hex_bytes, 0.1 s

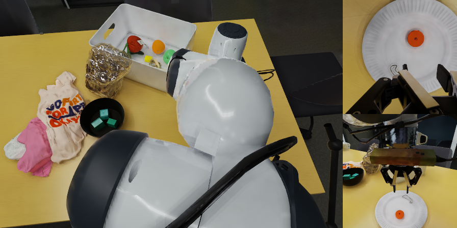R 136 702 418, -1 100 1, -85 -1 -52, 47. Camera 820, 0 88 47, 100 0 0

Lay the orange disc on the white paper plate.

7F37FF7E080080080078F
